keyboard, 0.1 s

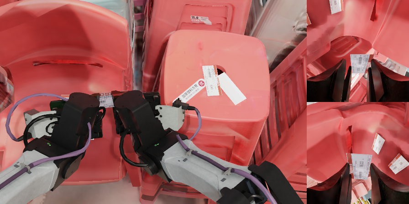R -39 793 421, -17 56 81, 6 83 -55, 36. L -91 794 407, -5 62 78, -10 -78 61, 44. Camera 928, 5 88 47, 100 -6 0

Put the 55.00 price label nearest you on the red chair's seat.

R> x7 L> a1 x11
